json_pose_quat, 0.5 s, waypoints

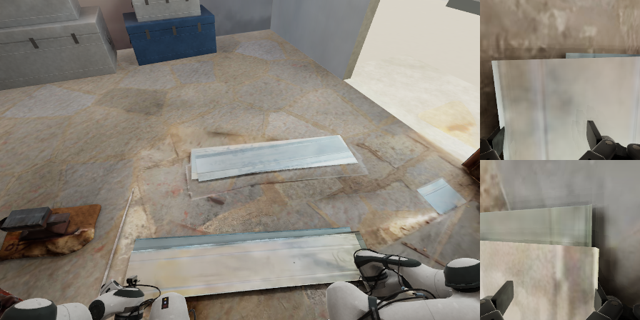R 298 -598 22, 39 0 -92, -92 -1 -39, 89. L 261 560 23, 38 -1 -92, 92 0 38, 89. Camera -51 62 1292, 68 -4 -73, -6 -100 0
{"right": {"position": [0.298, -0.598, 0.022], "rotation": [0.139, -0.695, 0.691, -0.141], "gripper": 0.089}, "left": {"position": [0.261, 0.560, 0.023], "rotation": [0.141, 0.693, 0.693, 0.137], "gripper": 0.089}}

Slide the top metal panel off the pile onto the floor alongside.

{"right": {"position": [0.316, -0.598, 0.021], "rotation": [0.138, -0.695, 0.692, -0.141]}, "left": {"position": [0.286, 0.561, 0.022], "rotation": [0.142, 0.693, 0.693, 0.139]}}
